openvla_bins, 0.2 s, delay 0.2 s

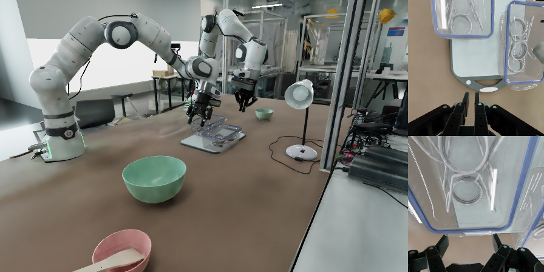R -45 -57 1232, -28 96 -7, 81 19 -56, 79. L 209 -146 1291, -17 87 46, -80 -39 46, 13. Camera 465, -1 -93 -36

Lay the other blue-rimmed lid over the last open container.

128 128 128 128 128 128 190 128 128 128 128 128 128 40
